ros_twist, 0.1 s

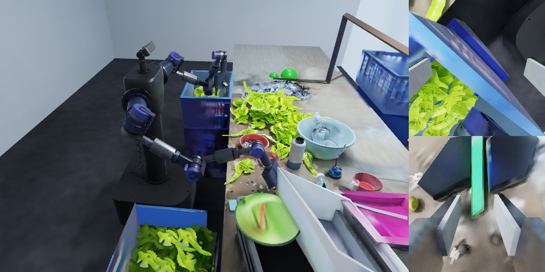R 812 -438 22, 52 -19 -83, -36 -93 0, 31. L 411 447 188, -7 -3 -100, -67 -74 7, 90. Camera 494 -1560 1135, -9 82 -56, 99 11 0

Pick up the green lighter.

right_twist: {linear: {x: 0.003, y: -0.001, z: -0.003}, angular: {x: 0.00, y: 0.00, z: 0.00}}
right_gripper: {position: 0.031}
left_twist: {linear: {x: 0.000, y: 0.000, z: 0.000}, angular: {x: 0.00, y: 0.00, z: 0.00}}
left_gripper: {position: 0.090}
